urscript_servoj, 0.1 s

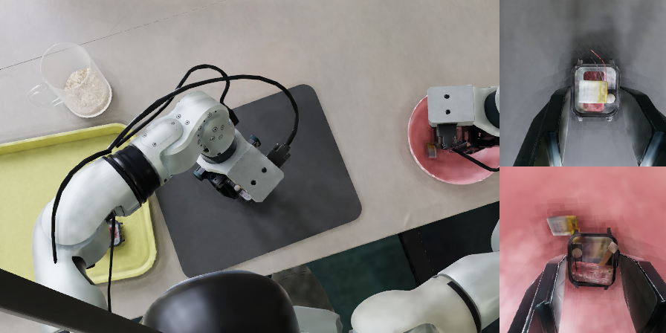R joints -43 -76 53 48 21 -20 75, 230 -341 21, 1 32 -95, 96 -26 -8, 37. L joints -82 18 -79 26 -10 3 -76, 231 -46 21, -34 -23 -91, -59 81 2, 37. Camera 78 -18 946, 18 -4 -98, -23 -97 0
servoj([-0.7534, -1.3275, 0.9215, 0.8430, 0.3711, -0.3559, 1.3175]) # right
rq_move(140) # right
servoj([-1.4309, 0.3175, -1.3823, 0.4537, -0.1742, 0.0528, -1.3291]) # left
rq_move(141) # left

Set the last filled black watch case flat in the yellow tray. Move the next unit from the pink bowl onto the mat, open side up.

servoj([-0.7565, -1.3784, 0.9163, 0.7755, 0.3908, -0.3162, 1.3410]) # right
rq_move(177) # right
servoj([-1.4432, 0.5046, -1.3391, 0.2554, -0.2252, 0.1642, -1.3395]) # left
rq_move(176) # left
